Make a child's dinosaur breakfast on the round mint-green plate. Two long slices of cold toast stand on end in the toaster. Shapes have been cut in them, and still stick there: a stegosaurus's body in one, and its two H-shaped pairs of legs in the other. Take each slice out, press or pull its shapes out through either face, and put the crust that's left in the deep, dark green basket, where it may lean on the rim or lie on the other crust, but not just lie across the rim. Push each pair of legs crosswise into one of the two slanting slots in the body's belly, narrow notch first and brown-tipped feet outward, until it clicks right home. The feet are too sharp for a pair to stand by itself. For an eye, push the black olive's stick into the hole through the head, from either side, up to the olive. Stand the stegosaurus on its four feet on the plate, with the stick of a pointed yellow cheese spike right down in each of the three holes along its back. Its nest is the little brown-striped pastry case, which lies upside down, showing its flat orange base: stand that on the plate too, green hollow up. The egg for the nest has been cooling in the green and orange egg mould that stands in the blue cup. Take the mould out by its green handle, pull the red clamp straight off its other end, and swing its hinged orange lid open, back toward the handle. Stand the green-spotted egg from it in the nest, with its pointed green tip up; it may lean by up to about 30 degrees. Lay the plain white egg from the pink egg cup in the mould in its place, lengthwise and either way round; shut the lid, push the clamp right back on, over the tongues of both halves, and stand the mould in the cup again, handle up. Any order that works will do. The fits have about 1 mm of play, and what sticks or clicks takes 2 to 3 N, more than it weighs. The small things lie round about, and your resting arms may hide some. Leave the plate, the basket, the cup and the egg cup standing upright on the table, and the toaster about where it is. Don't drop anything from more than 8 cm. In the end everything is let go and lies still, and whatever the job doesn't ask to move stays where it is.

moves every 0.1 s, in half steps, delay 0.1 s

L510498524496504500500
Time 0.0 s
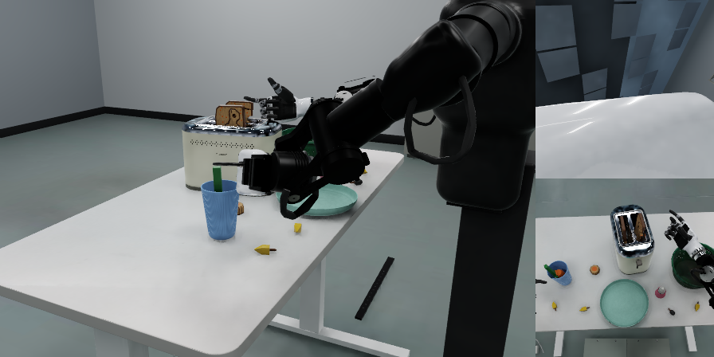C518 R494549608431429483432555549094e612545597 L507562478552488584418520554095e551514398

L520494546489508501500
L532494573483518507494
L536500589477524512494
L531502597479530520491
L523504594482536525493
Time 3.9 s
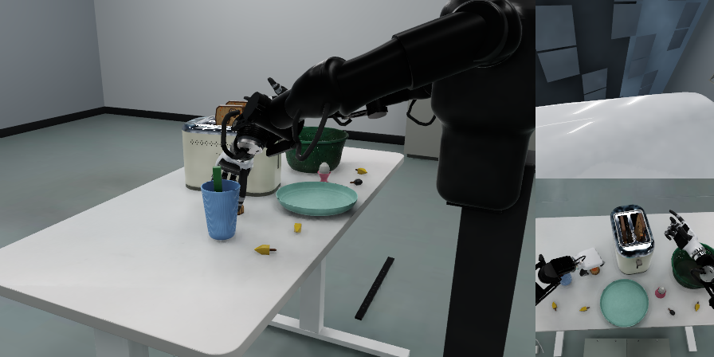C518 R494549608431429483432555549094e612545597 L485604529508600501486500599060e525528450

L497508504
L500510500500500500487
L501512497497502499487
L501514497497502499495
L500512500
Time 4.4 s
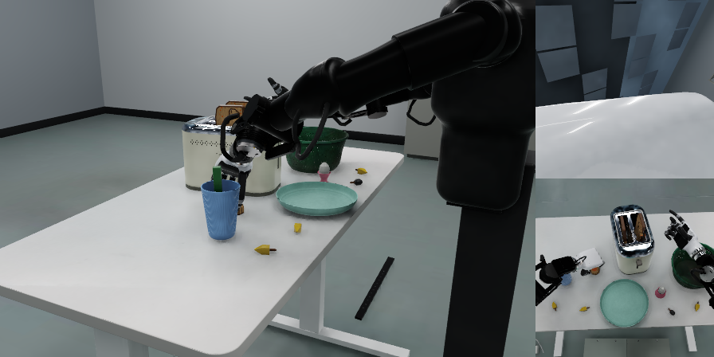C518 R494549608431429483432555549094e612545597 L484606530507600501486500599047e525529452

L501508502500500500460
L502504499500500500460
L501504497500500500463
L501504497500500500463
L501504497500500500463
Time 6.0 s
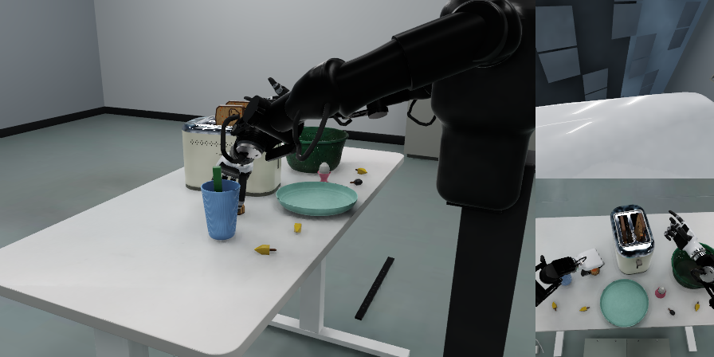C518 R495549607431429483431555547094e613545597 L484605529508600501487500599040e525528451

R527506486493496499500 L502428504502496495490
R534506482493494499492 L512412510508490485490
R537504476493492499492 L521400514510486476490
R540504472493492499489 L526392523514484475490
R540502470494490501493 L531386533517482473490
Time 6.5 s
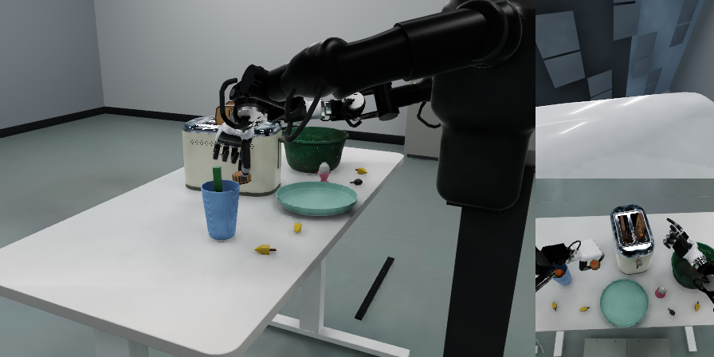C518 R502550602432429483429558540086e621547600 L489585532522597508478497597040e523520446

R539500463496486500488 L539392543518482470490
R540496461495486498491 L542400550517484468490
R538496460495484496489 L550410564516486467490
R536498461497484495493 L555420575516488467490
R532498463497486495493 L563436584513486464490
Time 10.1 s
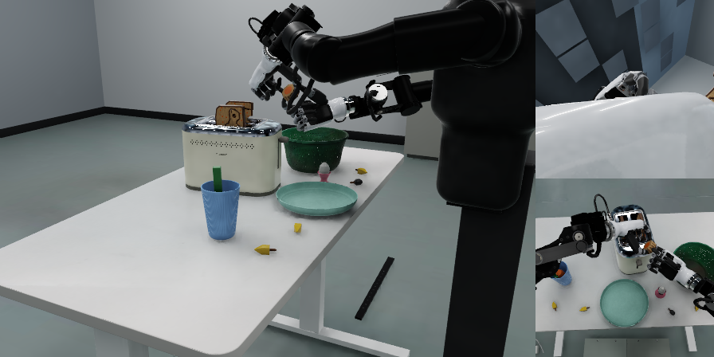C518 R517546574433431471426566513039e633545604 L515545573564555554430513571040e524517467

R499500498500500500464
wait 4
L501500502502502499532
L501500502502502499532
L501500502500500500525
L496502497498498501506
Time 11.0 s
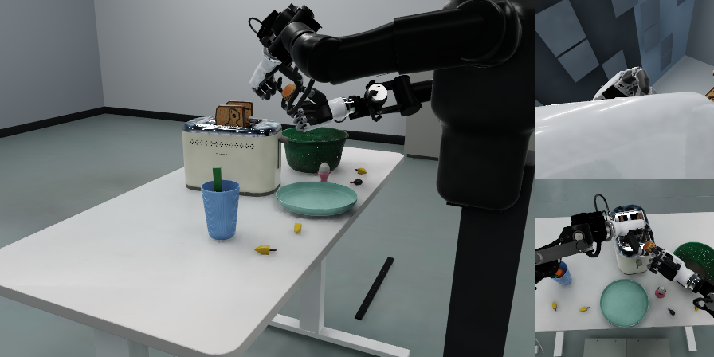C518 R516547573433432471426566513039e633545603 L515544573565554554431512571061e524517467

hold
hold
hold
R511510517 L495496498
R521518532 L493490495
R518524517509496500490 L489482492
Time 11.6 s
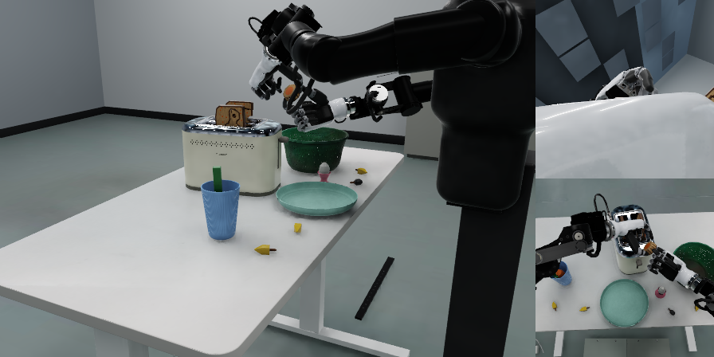C518 R517547574434431470426566512039e634545604 L515544573565554554431512571062e524517467

R512520489519490501490 L486478491e494466492
R504522448531480504490 L485480492e494460492
R499522421542474507490 L479472495
R500526407548470509490 L486480494
R505530407549470510490 L493488495
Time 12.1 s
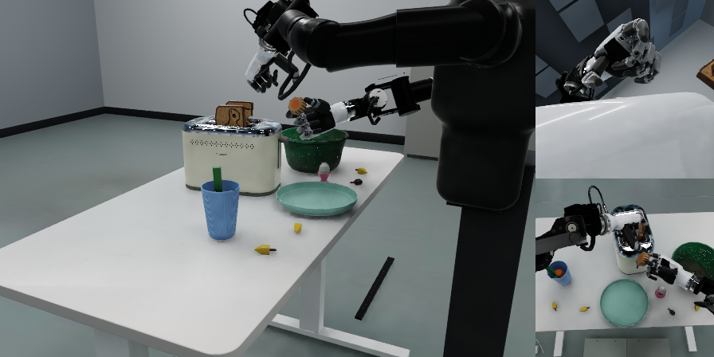C518 R520553566441439447422561516039e633544605 L513540571565554554431513571062e523511466

R509534414549468510490 L495494498
R510536420550468510490 L497498499e498476496
R511542431551470511490 Le498474496
R514544436550470514490 L493490499
R515546447550468514490 L497496499
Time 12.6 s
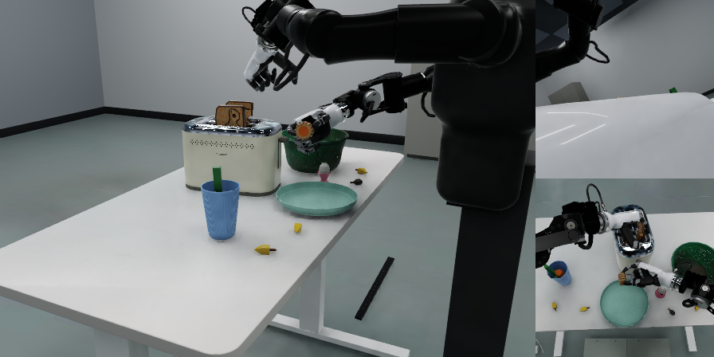C518 R524565543469473409411543517039e622540604 L512538571565554554431513571062e522507465

R514544454550468514490
R512544467550470517490
R513548473550470517490 Le499478498
R511548483550470517490 Le499476498
R508546489550470517490 L496488502
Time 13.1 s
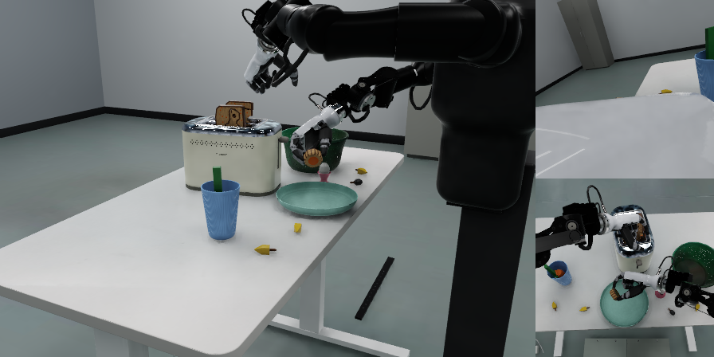C518 R529579533497516401403524507039e613535603 L512539571565554553431513571062e522506465

R504542498551472518490
R501540502551472518490 L500506500
R497534511551472518490 L500504500
R493530517551470518490
R487526523550472521490 Le502480499
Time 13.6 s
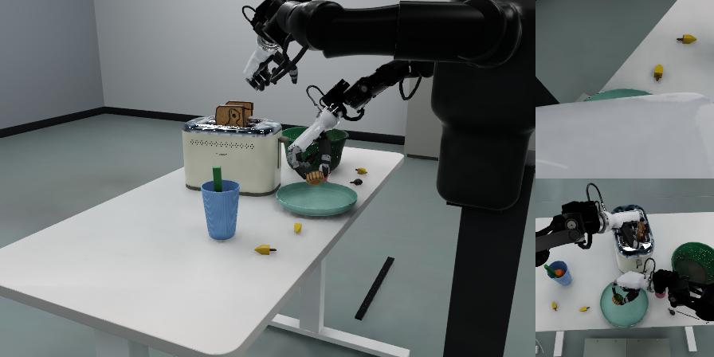C518 R530591535515560422401509488039e605529601 L512538571565554554431512571063e522504465

R483522527550472521490 Le502478499
R478514532550472521490 L496490500
R475510534550472521490
R474504532543476520490 L499506498
R476498527537478519490 L502504499
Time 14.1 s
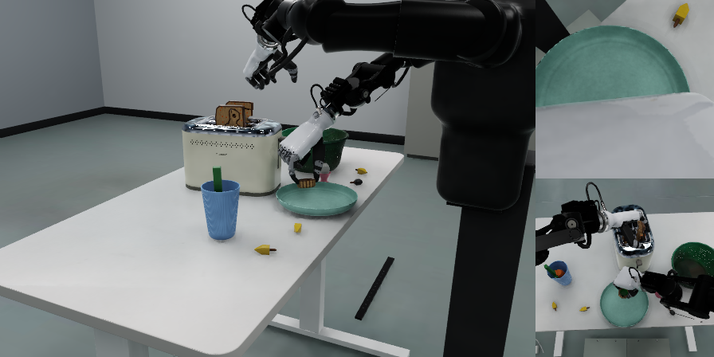C518 R526597543515591461406501465039e598522598 L512538571564554554431512571063e522502465

R479496520527484513490
R485496510518490509490
R492498506509496504490 Le501486502
Le501486502
L498494501
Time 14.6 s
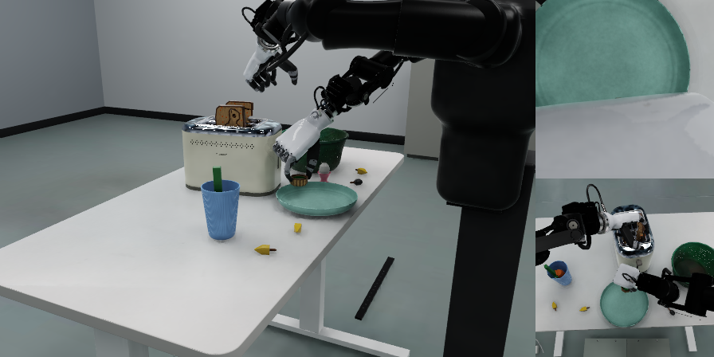C518 R522597547510597479410500456039e595518596 L512539571565554554431513571063e522501465

hold
L499504498
hold
hold
hold
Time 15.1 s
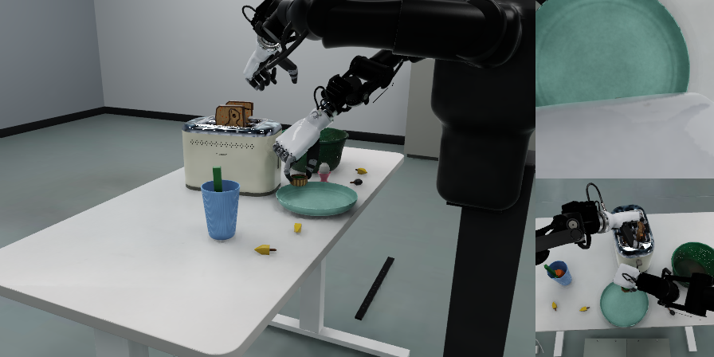C518 R522597547510597479410500456039e595518596 L512538571565554554431512571063e522500465

hold
hold
R499516498497498499490
R499528498495498496490
R502526499497500495490
R501520497
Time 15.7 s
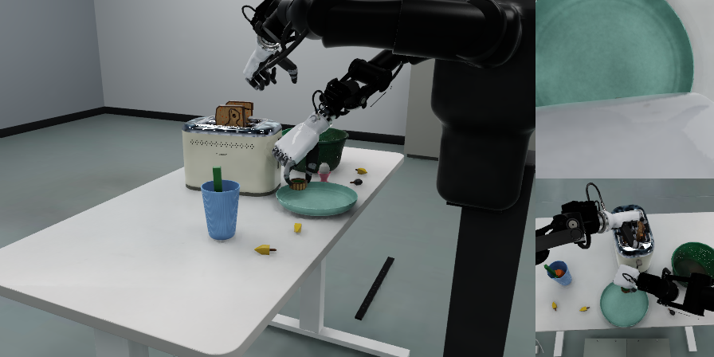C518 R522600547512597478411501455039e595520595 L512538571565554554431512571063e522500465

R501520497
R502520499497500499490
R501516497
R501514497
R501516497
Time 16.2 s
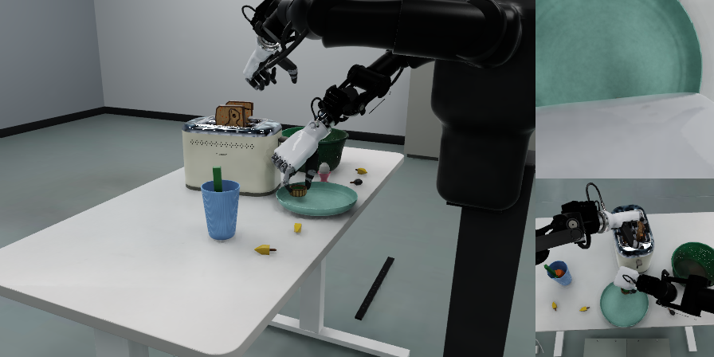C518 R522604547513597477410501456039e594522594 L512538571565554554431512571063e522500465

R502514499
R502510499
R502508499
R502506499499500498529
R502502499499500498529
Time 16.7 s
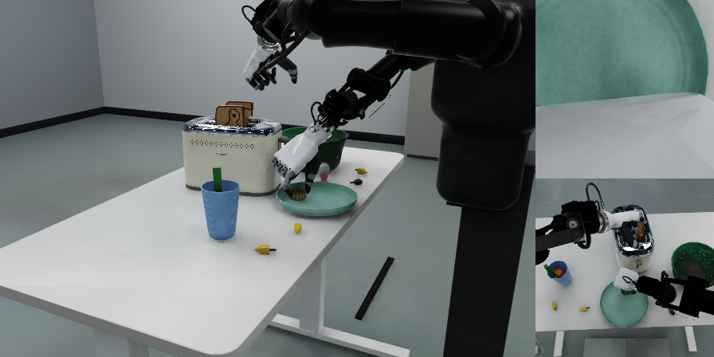C518 R522607547513597477410501456040e594524593 L512538571565554554431512571063e522500465

R502502499499500498522
R502502499500500500506
R500500500
hold
hold
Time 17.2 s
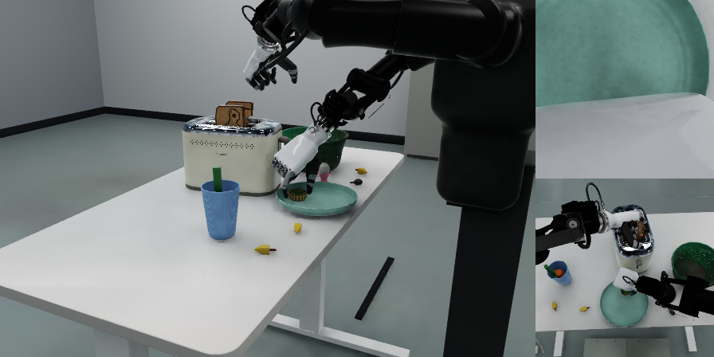C518 R522607547513597477410502455058e594524593 L512538571565554554431512571063e522500463

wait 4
R500492500 L491508480498496501500
R500482500 L483516459498492501500
R498470501 L470528426496484505500
R498464501 L460534403494478506500
R498466501 L453538389495476507492
R498468501 L449540387495474507492e508486405
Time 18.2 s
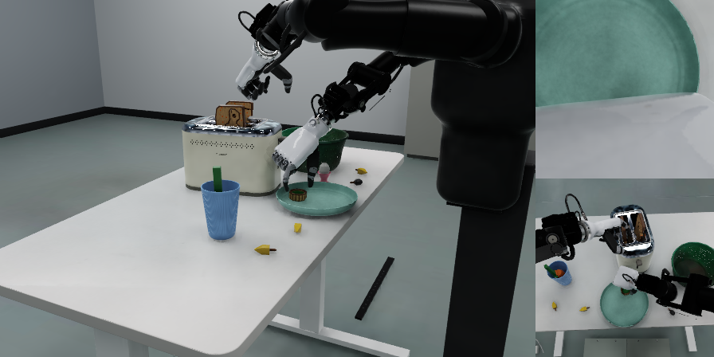C518 R522601547513596477411502455058e594521595 L505543556556558560422511562063e521500450

R499476503 L449542382492474506488e516482410
R497482504 L451530386495476507491
R499490503 L451536386495474507489
R498494501 L452542383493474508492
L454540384493474508489
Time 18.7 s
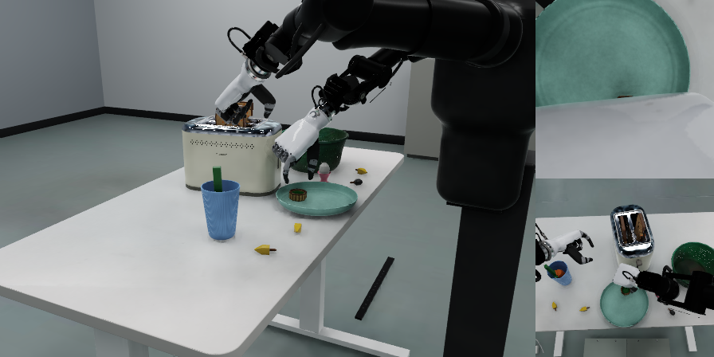C518 R522597547513596477411502455059e595518596 L494552531539563567411509544047e525499431

L454540384494474506493
L455540386494476506492
L455540386494476506495
L461536401496478505500
L468532413496480505500
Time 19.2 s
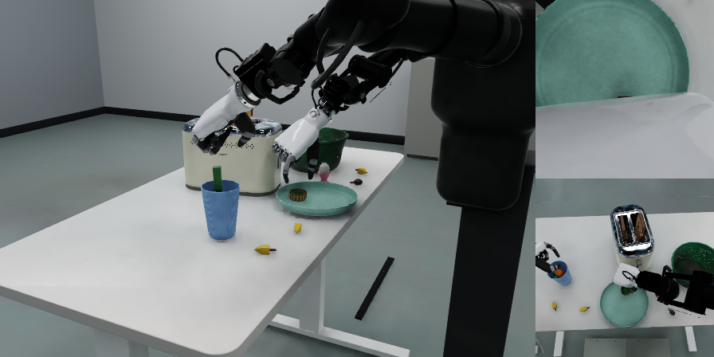C518 R522597547513596477411502455059e595518596 L481562500518569570403504522031e533498415

L476522438496486505500
L483516455496490502500
L493508479
L498504492
hold
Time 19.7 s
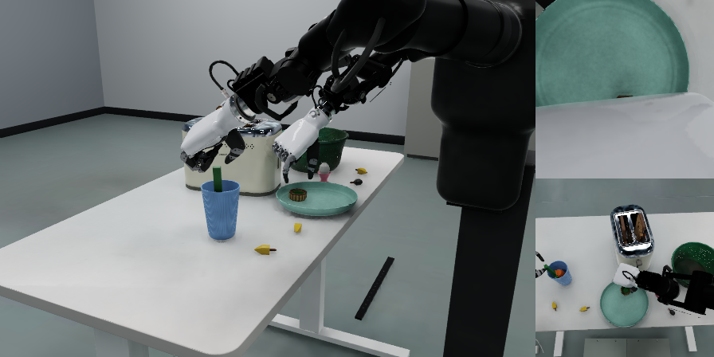C518 R522597547513596477411502455059e595518596 L476566488510571570401502513031e536498411

hold
L501518502
L502530504
L505532504
L504526507499498498500
L503522505
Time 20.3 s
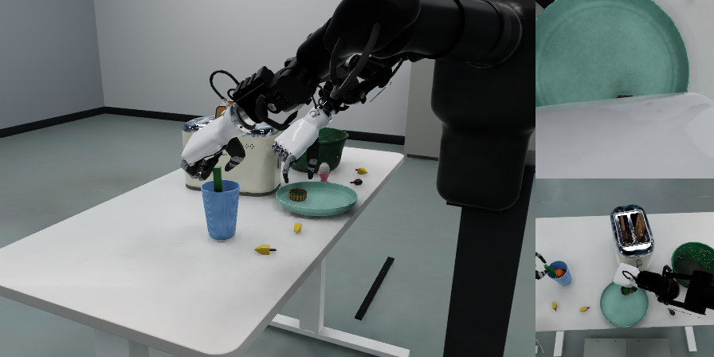C518 R522597547513597477410502455059e595518596 L476571489510571570401502512031e535500412

L503520505
L502516504
L502512504
L502512504
L502512504
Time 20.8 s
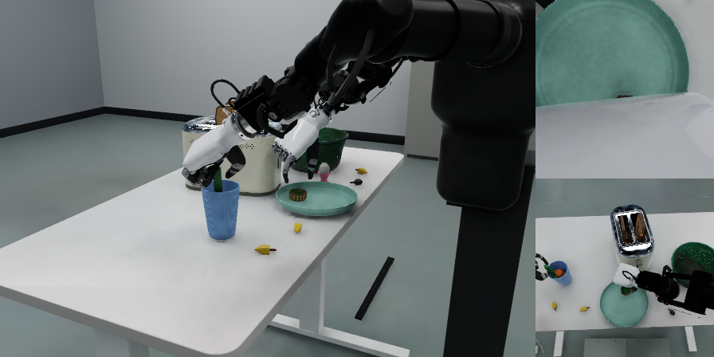C518 R522597547513597477410502455059e595518596 L476574489509571570401502511031e534502413

L502514504
L502510504
L503506501500502500470
L501502502500502500470
L500502500500500500489
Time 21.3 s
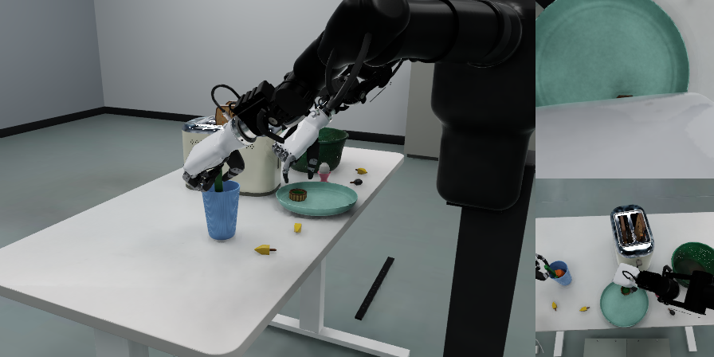C518 R522597547513597477410502455059e595518596 L476576490510571570401502512014e533503414

L502502499500500500489
L502502499500500500489
hold
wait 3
R510488490500496496500 L500476500500506500490
R519476481500492491500 L498452501500510500490
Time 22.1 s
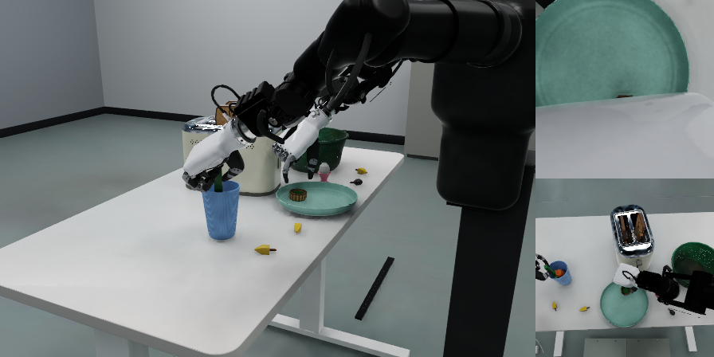C518 R522597547514596477411502455059e595517596 L477576490510571570401502512014e534502414

R521468471495492487500 L492416502501514502490
R520466469493494483500 L490396503501518502490
R518462466489498479500 L488386502504520503490
R515460460484502474500 L484386499505518504490
R507460467483508477496 L486400499503516505490
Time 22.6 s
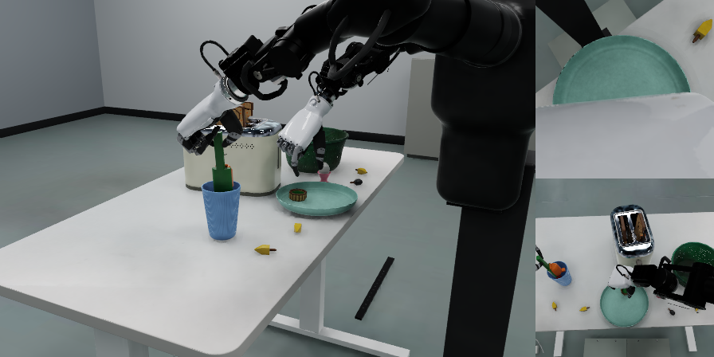C518 R528589540528592473413512452059e593512595 L477559491522571567404504527014e538496410

R503462471483512484500 L488410499502514504490
R498462479479516491500 L501438497510508502490
R494464485479518495500 L511458494521504500490
R488462495476524501493 L520484499530502493490
R485460497471526509494 L521496505538500487490
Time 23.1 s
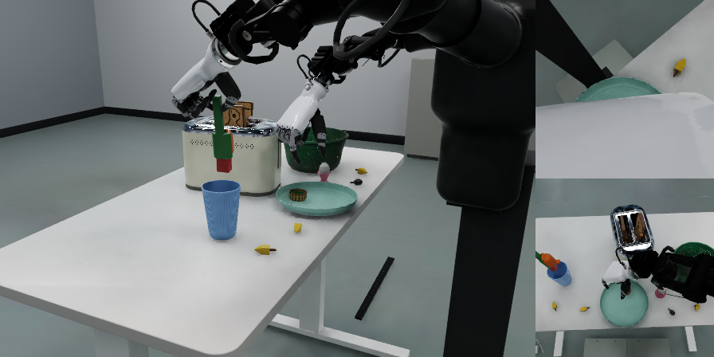C518 R528578533534580451409515461058e594512595 L478541490529564571407500537014e542492407

R479458507467528515494 L519508515539504484490
R477456512465530516500 L515512524539508484490
R474452516464530517494 L516516530536508487490
R473450517462528518500 L521520532535508493490
R472448519462524513495 L534514525541502496490
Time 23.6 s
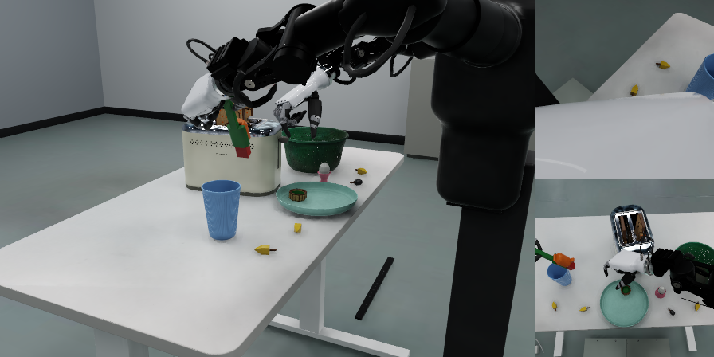C518 R521564534507563423401492485047e603517603 L483542496540532586410497543014e541496406

R471448518463520511500 L543510518549498494490
R469442514462516504500 L551508511554494492490
R469440514462514500500 L550508510556490491490
R470444511465512494500 L550508512555490489490e521610484
R472450506468508490500 L548514513554490487490
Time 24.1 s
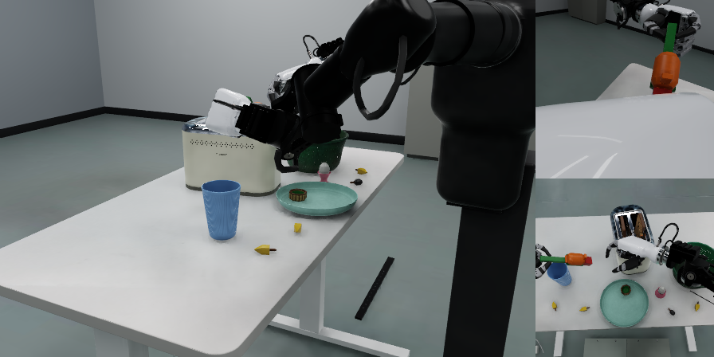C518 R513549538490533406401486505044e608522605 L492539500536488592408479534014e541508407

R476464501473508487500 L541534505551488480490e571672489
R477472499477508487500 L534540505549486474490e580668510
R483484498483506489500 L523542506534490475490
R486488499487504493500 L517522511524496485490
R493496499494502497500 L506500506512498496490
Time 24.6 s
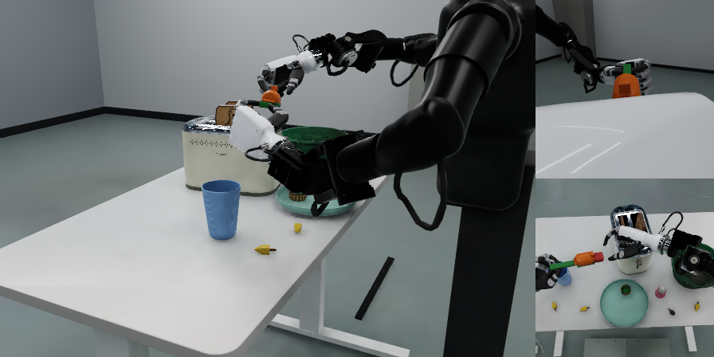C518 R507541539486514402401499514044e605522603 L500541503527452583404480519014e552538407

hold
hold
L498496501
L498496501
L498496501
hold
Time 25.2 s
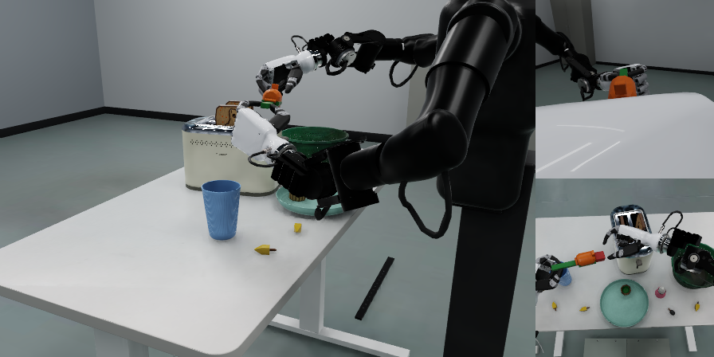C518 R506540539485512402401500515043e605523603 L500542503525449582404481518014e554541408

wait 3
R501502497503502505500
R503504494503502510500
R504512486504502512500
R501516486507502512500
R502512487504500507500
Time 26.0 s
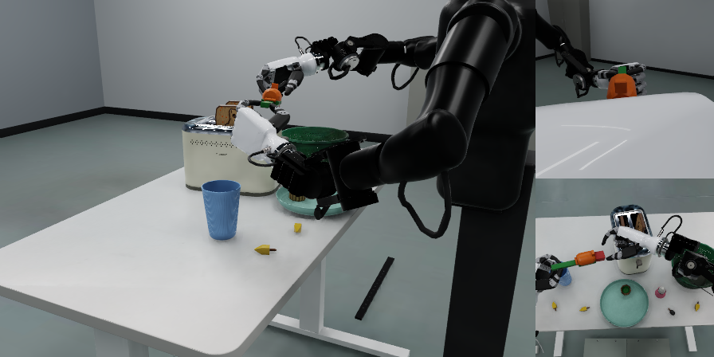C518 R506541538482514403402492517043e605524603 L500542503526449582404481518014e554541408

R502510487
R500510487501500502500
R499512485
R501510488501500502500
R500512491
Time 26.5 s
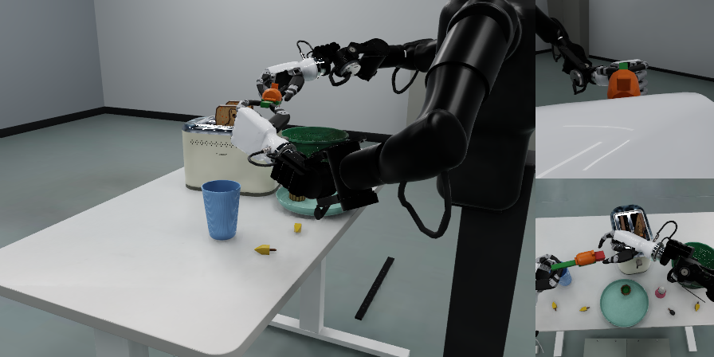C518 R506544535482514403402489517043e605526602 L500542503526449582404481518014e554541408

R499512489
R499510489
R500504496500498500460
R500502500500500500460
R500502500500500500479
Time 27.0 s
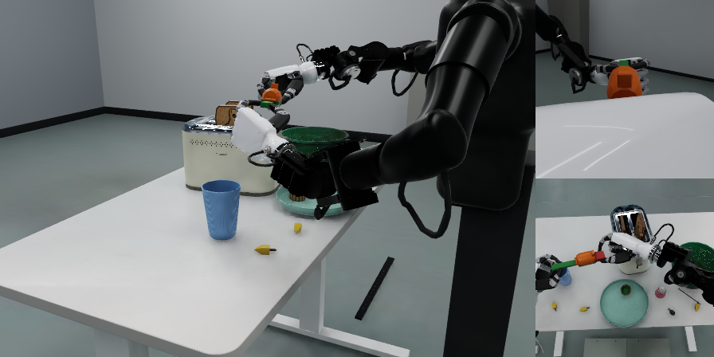C518 R506545533482514403402489517024e604527601 L500542503526449582404481518014e554541408

R500502500500500500479
R500502500500500500479
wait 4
R502502504
R501502506
R502502512
R503502514
R503504519
R502504521
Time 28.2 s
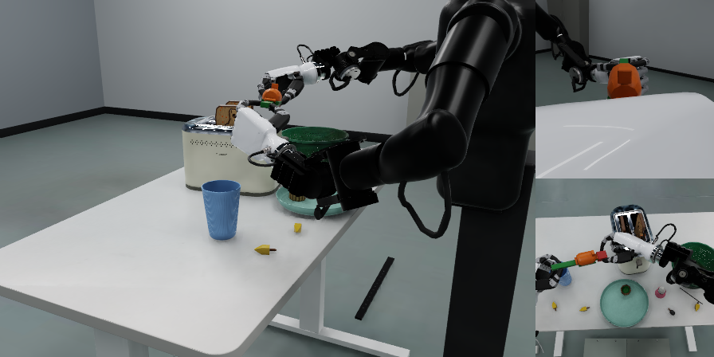C518 R506546535482514403402489517024e605528601 L500542503525449582404481518014e554541408

R502502517
R501500515
R503500514
R502500517
R502500517
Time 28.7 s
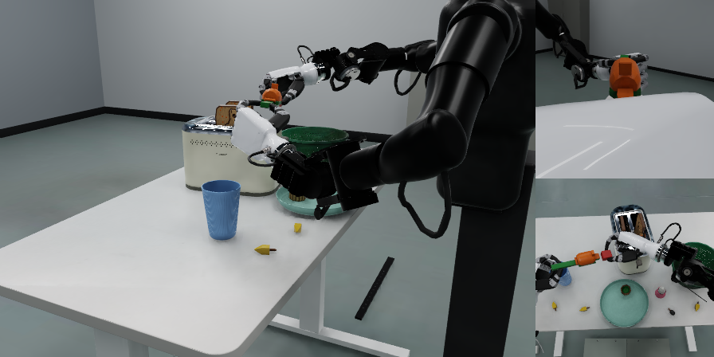C518 R507546538482514403402489517024e606527603 L500542503525449582404481518014e554541408

R502500517
R501500511
R499498507
hold
hold
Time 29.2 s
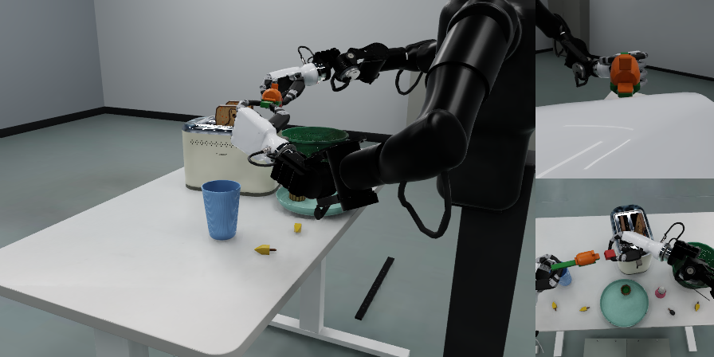C518 R507547541482514403402489517024e608527604 L500542503525449582404481518014e554541408

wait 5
R507502505512496501490
R516508509522494499490
R522508520538492498490 L508490519498500492490
R527508529546490498490 L516480539494500485490e518514500
R526504541554490499490 L523468544498500488490e522522504
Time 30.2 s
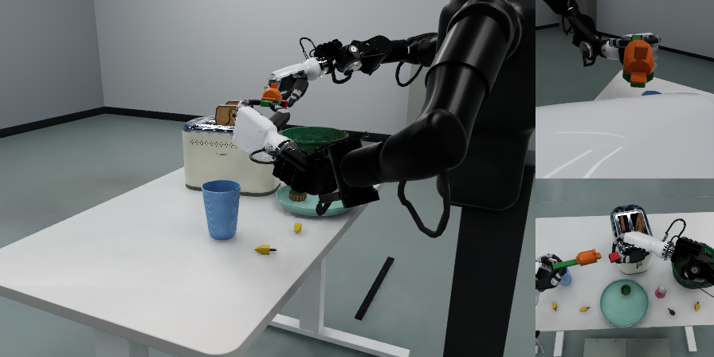C518 R510549543486529405401488511024e608523605 L500541505524449583403483517014e554541408

R525506548559492496490 L528474540502498487490
R530508557559494496490 L521472534502496495490
R535512563559494496490 L513470529
R542528575557494492490 L507482517
R545538580557494492490 L504494507
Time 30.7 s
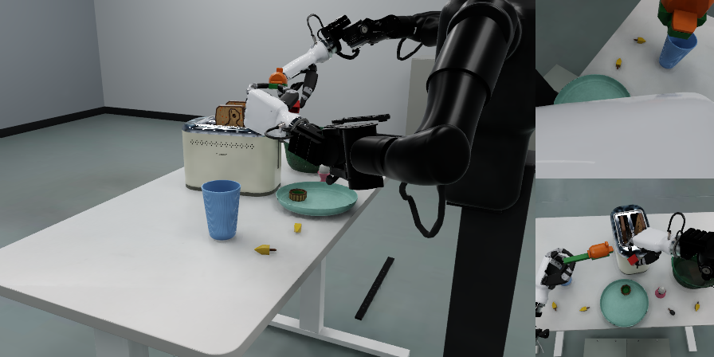C518 R518553557495573432401490497024e611508608 L504534514518448584402490515014e556545410

R546560582557494492490
R543572581555492493490 Le508508502
R535588570552490495490 Le508510502
R525594559550488501490 L503504501
R510604540549484503490
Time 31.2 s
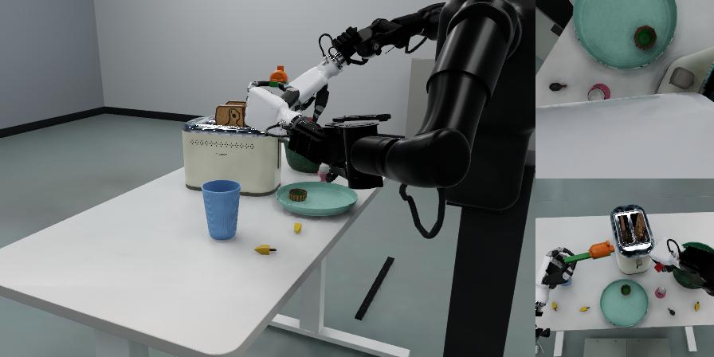C518 R529571580502598482401499486024e614505609 L504533515519448583402490515014e556546411

R500608530551482507490
R490596519545484508490
R483586511538486507490
R479560507526492507490
R483544502517496502490
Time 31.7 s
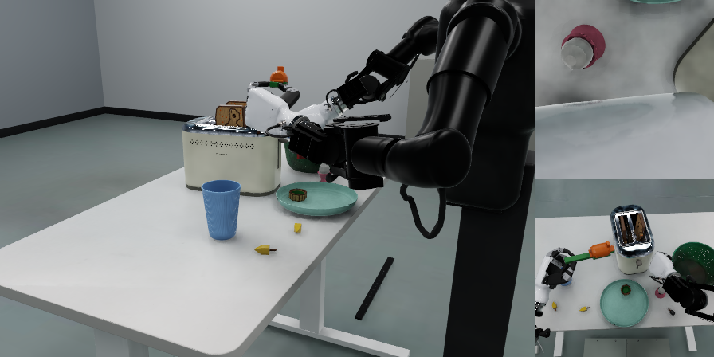C518 R526594589494597523403500474024e607514606 L504533515518448584402490515014e556546411

R488520499508498502490
R497510495
hold
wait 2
R501518497504498503490
R501532497507500505490
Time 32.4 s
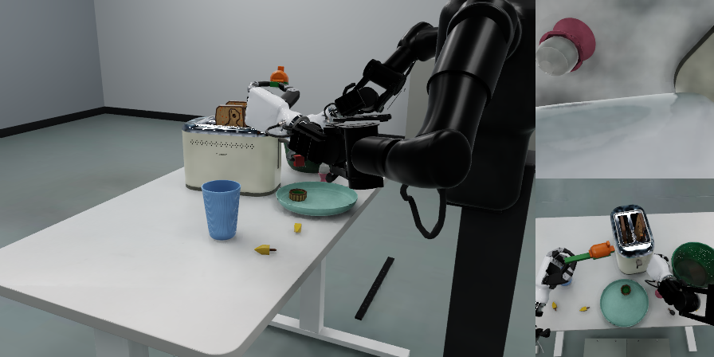C518 R524597589493596528404500473024e604518603 L505533515519448583402490515014e556546411

R504534495506500503490
R502526495
R501522497
R502520499
R502516499503500501490
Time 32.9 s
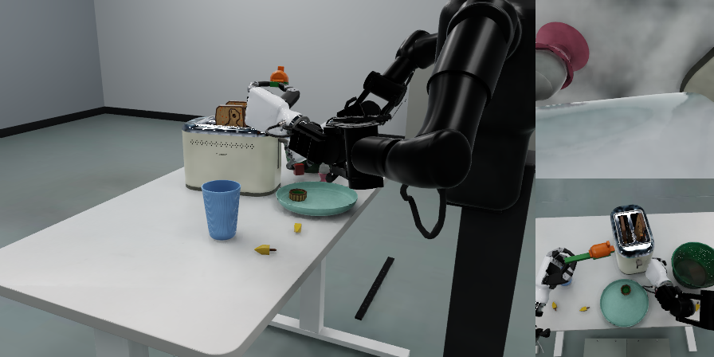C518 R524604589490594532404499473024e603523601 L505533515519448583402490515014e556546411

R500514500
R501516497
R502512499e504516498
R501510497e504514500
R501510502
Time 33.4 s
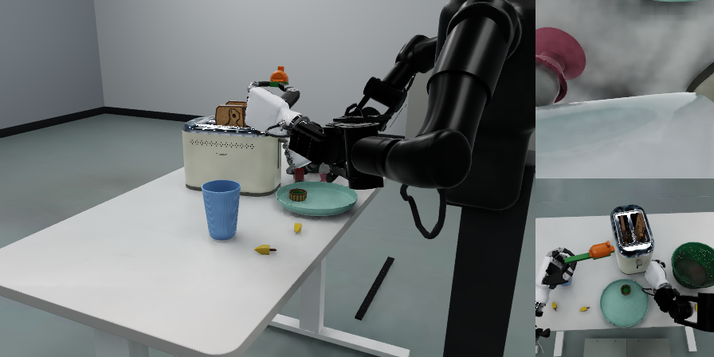C518 R524607589489594533404498472024e602526600 L505533515519448583402490515014e556546411

R500506500500500500526
R501502497499500498526
R501502497499500498518
R500500500500500500505
hold
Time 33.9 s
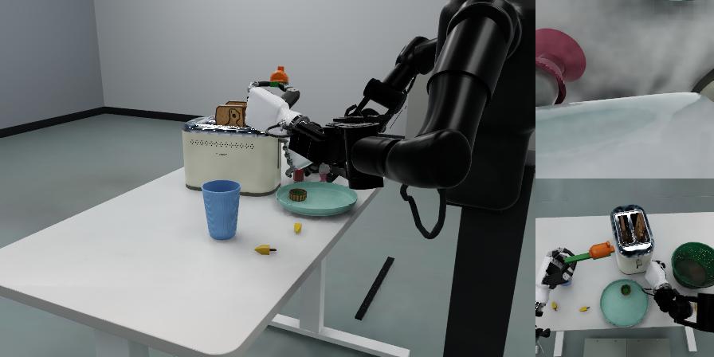C518 R524608589490594533404499473040e603527600 L505533515519448583402490515014e556546411

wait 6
R500476500
R500452500
R503438496496500500500
R509438491493500499500
R523424474485496497500
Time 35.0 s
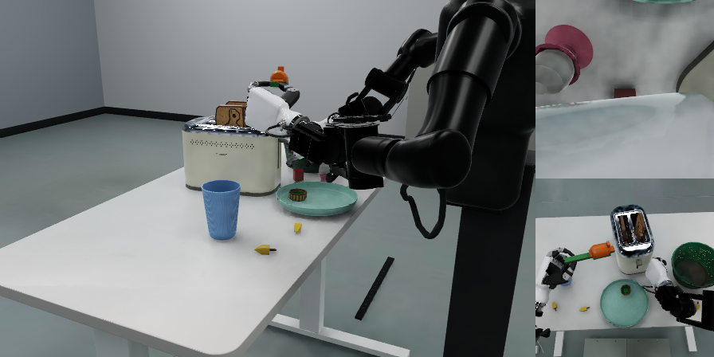C518 R525599588490595531404498472040e605521603 L505533515519448583402490515014e556546411

R535412459476494497500
R538400453472496499500
R540396447470498498500
R538392444466502500500e552466522
R536390445464504501500e551476518
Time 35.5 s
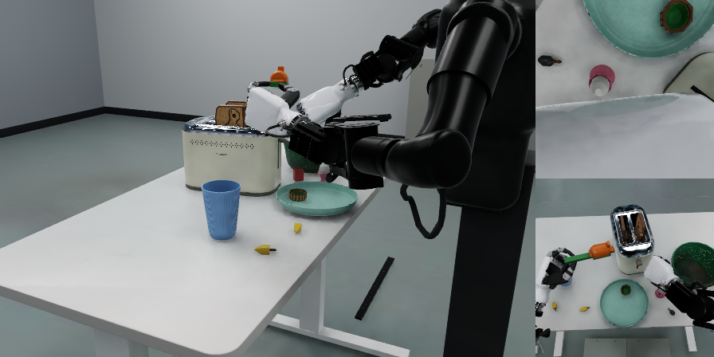C518 R534576574492599506405494470040e615509610 L505533515519448583402490515014e556546411

R530396450462506504496
R524396456461506507500
R516402467462508509494
R510406476460508510495
R502416490459510513494
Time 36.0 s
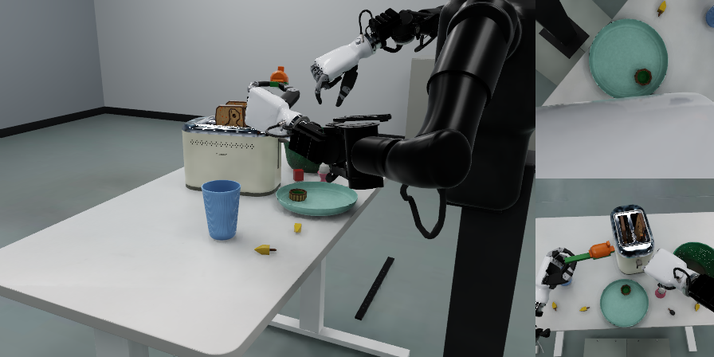C518 R541553562488596474404483479039e626503613 L505533515519448583402490515014e556546411

R496420497458510515500
R489428508455510517494
R481432519454510520495
R471442531454510520492
R463446538452510521494
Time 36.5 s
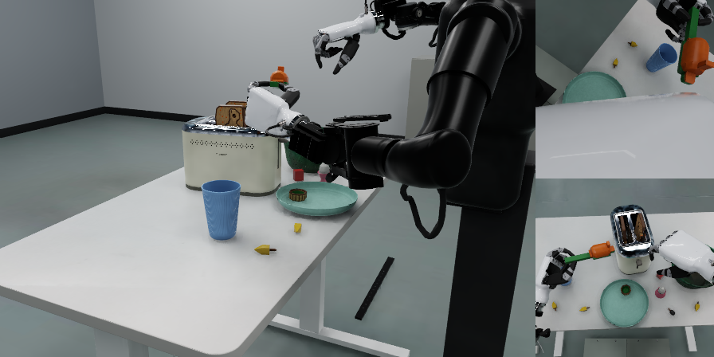C518 R537530561471572437408461499027e638503615 L505533515519448583402490515014e556546411

R454456542454506520492
R447466542457502518494
R447478528468498512492
R449486516476494506495
R453490498484490499500
